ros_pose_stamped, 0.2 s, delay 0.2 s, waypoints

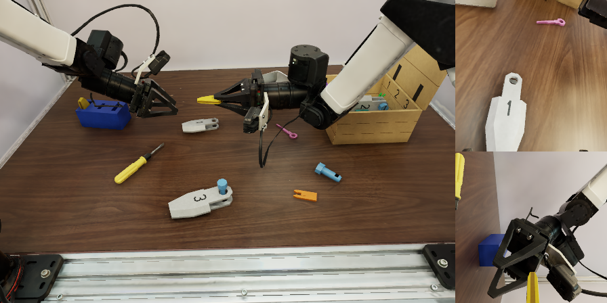R 317 31 135, -4 100 0, 0 0 100, 8. L 374 153 86, 8 -87 -50, -94 -23 26, 64. Camera -215 10 454, 75 1 -66, -1 -100 -3
right_pose: {position: {x: 0.3167, y: 0.0315, z: 0.1347}, orientation: {x: 0.012, y: -0.708, z: -0.706, w: 0.013}}
right_gripper: {position: 0.0077}
left_pose: {position: {x: 0.3738, y: 0.1526, z: 0.0857}, orientation: {x: 0.718, y: -0.481, z: 0.315, w: 0.391}}
left_gripper: {position: 0.0645}

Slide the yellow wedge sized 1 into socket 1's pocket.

right_pose: {position: {x: 0.3168, y: 0.0314, z: 0.1344}, orientation: {x: 0.007, y: -0.710, z: -0.704, w: 0.010}}
right_gripper: {position: 0.0000}
left_pose: {position: {x: 0.3814, y: 0.1603, z: 0.0691}, orientation: {x: 0.680, y: -0.569, z: 0.355, w: 0.296}}
